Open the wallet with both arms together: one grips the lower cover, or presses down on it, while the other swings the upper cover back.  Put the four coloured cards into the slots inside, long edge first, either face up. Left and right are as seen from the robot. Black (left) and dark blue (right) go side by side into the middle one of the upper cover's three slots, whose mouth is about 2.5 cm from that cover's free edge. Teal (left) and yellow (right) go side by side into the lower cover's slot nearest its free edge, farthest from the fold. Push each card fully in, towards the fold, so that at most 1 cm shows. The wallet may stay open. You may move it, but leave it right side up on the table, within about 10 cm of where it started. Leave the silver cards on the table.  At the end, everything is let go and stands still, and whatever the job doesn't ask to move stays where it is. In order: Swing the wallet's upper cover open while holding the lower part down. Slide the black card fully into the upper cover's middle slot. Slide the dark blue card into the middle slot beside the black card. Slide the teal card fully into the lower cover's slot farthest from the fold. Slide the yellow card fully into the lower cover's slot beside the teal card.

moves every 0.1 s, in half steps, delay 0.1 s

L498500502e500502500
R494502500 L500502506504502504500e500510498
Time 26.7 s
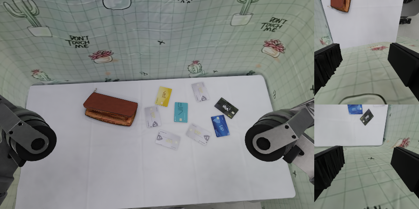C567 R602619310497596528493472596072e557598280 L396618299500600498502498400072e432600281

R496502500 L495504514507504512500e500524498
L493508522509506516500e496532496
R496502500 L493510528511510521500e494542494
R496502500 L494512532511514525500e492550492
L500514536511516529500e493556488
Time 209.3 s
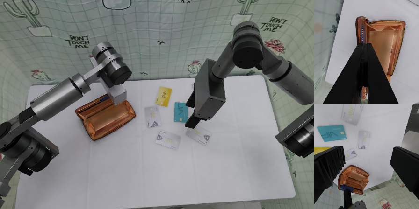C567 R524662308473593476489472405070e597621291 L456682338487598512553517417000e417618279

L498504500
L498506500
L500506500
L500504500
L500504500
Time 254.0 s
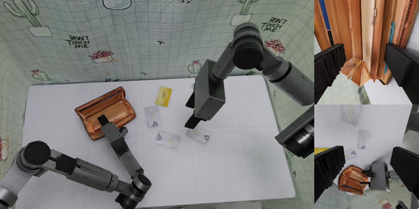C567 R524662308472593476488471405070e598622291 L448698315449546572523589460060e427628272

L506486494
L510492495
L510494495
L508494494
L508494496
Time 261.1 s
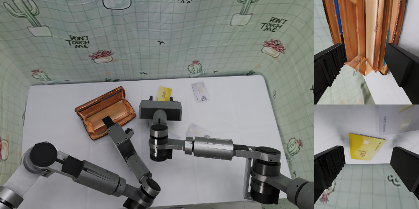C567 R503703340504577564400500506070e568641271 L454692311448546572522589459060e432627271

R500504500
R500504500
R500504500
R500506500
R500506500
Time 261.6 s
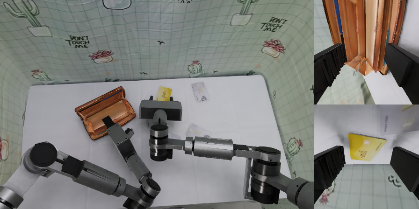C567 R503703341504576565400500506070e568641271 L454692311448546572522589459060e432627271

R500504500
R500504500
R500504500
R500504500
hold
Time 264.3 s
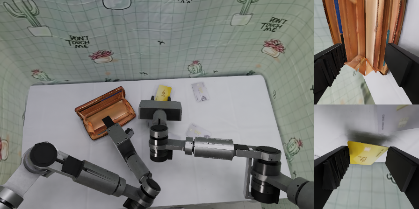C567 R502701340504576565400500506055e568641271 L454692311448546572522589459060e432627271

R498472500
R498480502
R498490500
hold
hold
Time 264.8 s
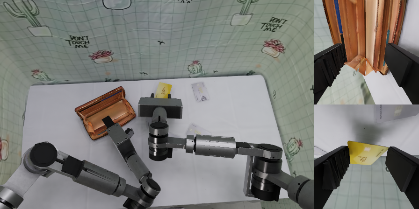C567 R502696340504576565400500506055e568640273 L454692311448546572522589459060e432627271

hold
R502500500498498500500e504500502
R506500496492492496500e508496508
R512498495489486489500e511492515
R512494491483480487500e517488519
R513492485479472487500e521484523
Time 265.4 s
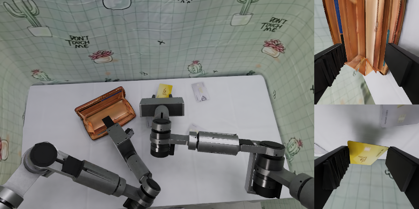C567 R504696339503582558400507495055e571638275 L454692311448546572522589459060e432627271

R513486483477468487500e527482525
R513482479477464489500e527478525
R509476476476460491500e529478525
R509476474478460491500e525478523
R503472474482462495500e523480521
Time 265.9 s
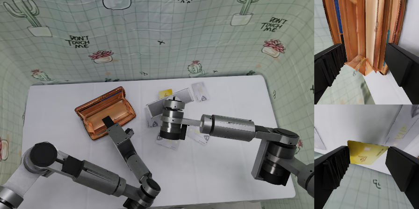C567 R507691332496592538411513457055e577633281 L454692311448546572522589459060e432627271

R503474476486468497500e521482517
R503480482490476498500e515486513
R502488490494484500500e510492506
R500494496498494500500e506498502
hold
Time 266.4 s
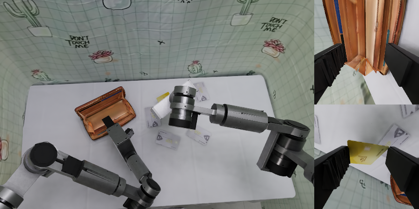C567 R508687328491595529421511440055e581630285 L454692311448546572522589459060e432627271

hold
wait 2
R502498498498498500500e504500502
R508498490492490500500e508498504
R515496481486482499500e514496507
R521490473480474499500e520494509
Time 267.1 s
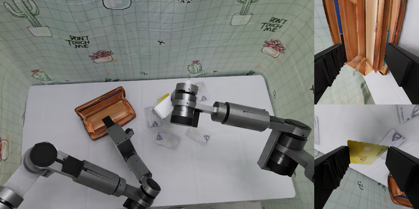C567 R510687325490597522426508434055e582629285 L454692311448546572522589459060e432627271

R524484465476466501500e522492509
R524476461474462505500e525490511
R520466459473458511500e527490511
R518458457475456515500e528490509
R516454459479456517500e528490509
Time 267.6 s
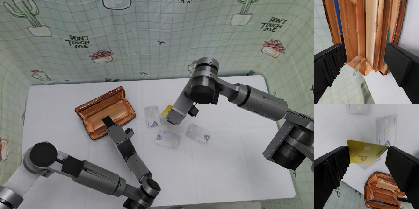C567 R516679314481598493457485411055e589627288 L454692311448546572522589459060e432627271

R512454463483458519500e526490507
R510456468487466517500e522492507
R507464476491474516500e516494505
R505478488496484510500e510496502
R502492496498494504500e504498502
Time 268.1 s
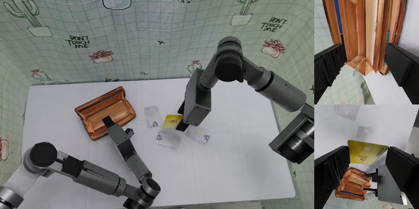C567 R518670306473593476487471405055e594625289 L454692311448546572522589459060e432627271

hold
hold
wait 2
L504500500500502498500e498500500
L514502503502506496500e496506500
L530504505504512494500e494512496
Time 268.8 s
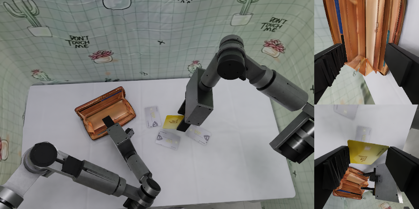C567 R518669306472593475488471405055e594625289 L456691312450545574523589461060e432627270

L544504504506518490500e492516494
L554502501509524486500e490520494
L566500497509528484500e488524491
L574496494511528483500e489528487
L579490486511530481500e489530485
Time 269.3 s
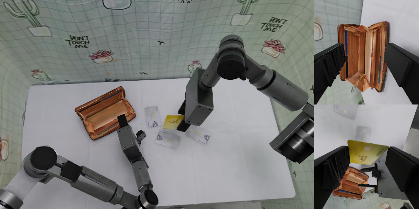C567 R518669306472593475488471405055e594625289 L472690313474542587526590464060e430632268

L583482478513532481500e487530485
L581476472513532479500e487532483
L578470468513530479500e485530483
L572464464513528479500e489528483
L566460459513526479500e489526483
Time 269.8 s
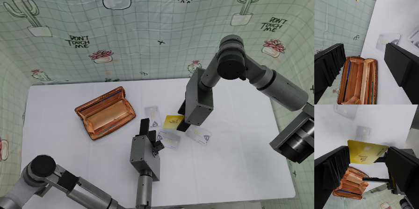C567 R518669306472593475488471405055e594625289 L495682305510531594533588467060e426640264

L556458461511522481500e489524483
L544462464511520483500e489520485
L534466468509516486500e491516488
L523474475506510490500e495512490
L513486487504506494500e498508494
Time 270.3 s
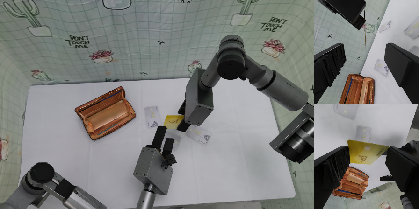C567 R518669306472593475488471405055e594625289 L507672296530519594541586470060e424645261

L502496496e498502498
hold
hold
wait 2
L502502508500498500495
L503502514498498500495
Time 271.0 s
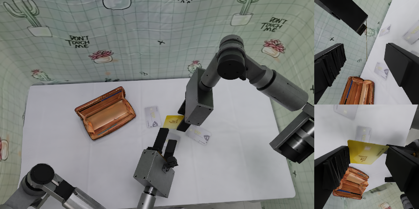C567 R518669306472593475488471405055e594625289 L508672296532518593541586469058e423645261

L503502516498500500495
L503502516500500500495
L501500512500500502495
L501500512500500502495
L501500512500500500495
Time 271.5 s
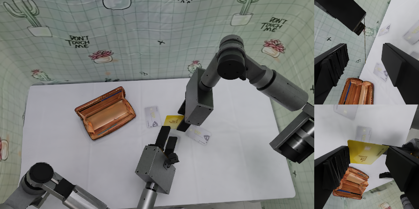C567 R518669306472593475488471405055e594625289 L509673298532520593541585468051e423645261

L502502510500500500495
L502502506500498500495
L502500506500498500495
L502500506500500500495
L502500506500500500495
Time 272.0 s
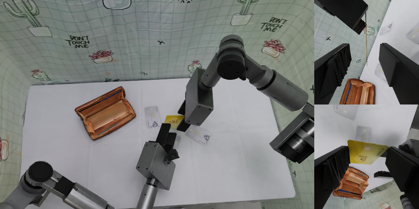C567 R518669306472593475488471405055e594625289 L509673301531520593540586468042e423644262

L502502506500500500495
L502502506500500500495
L502500504500500500495
L500500504500500500495
L500500506500500500495
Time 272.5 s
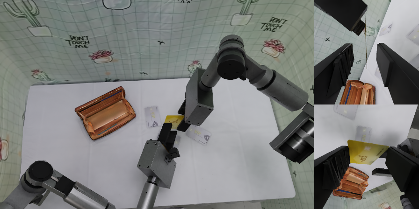C567 R518669306472593475488471405055e594625289 L509673302531520593540586468034e423644262

L502500506500500500495
L502500504500500500495
L502502504500500500495
L502502504500500498495
L500500504500500498495
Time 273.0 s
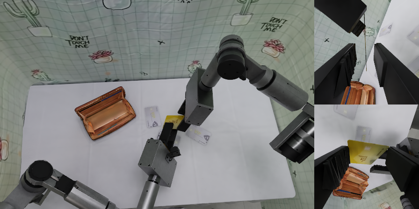C567 R518669306472593475488471405055e594625289 L510674303531520593540586468025e423643262

L500500504500500500495
L502502504500500500495
L500500504500500500495
L500500502500500500495
L500500500500500500495
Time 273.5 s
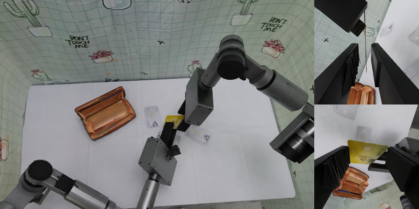C567 R518669306472593475488471405055e594625289 L510674304531520593540586468017e423643263

L500500500500500500495
L500500500500500500495
L500500500500500500495
L500500500500500500495
L500500500500500500495
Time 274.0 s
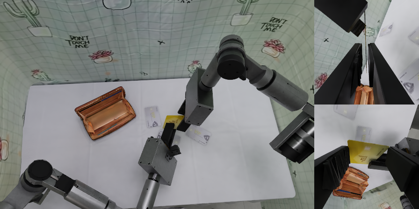C567 R518669306472593475488471405055e594625289 L510674304531520593540586468005e423643263

hold
hold
hold
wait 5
R500498500500500500515
R500498500500500500515
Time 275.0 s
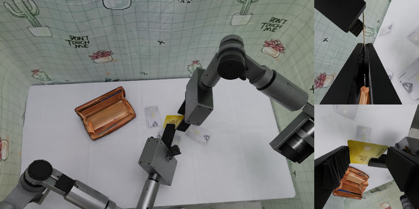C567 R518669306472593475488471405065e594625289 L510674304532521593540585467001e423643263

R500500500
hold
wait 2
R506490502
R512480503
R514476505
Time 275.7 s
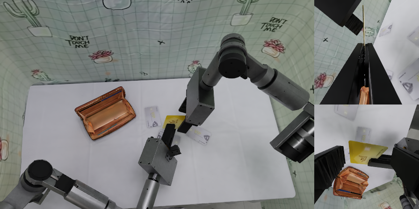C567 R520667306472593475489471405070e595624290 L510674304532521593540585467001e423643263

R514476505
R514476505
R514476505
R512480505
R506490502
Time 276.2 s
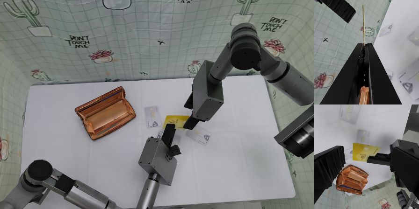C567 R523662307472593475489471405070e597621291 L510674304532521593540585467001e423643263

hold
hold
hold
L498502502498498502500e502498500
L494510508496494504500e506496502
L487518513494492506500e510492504
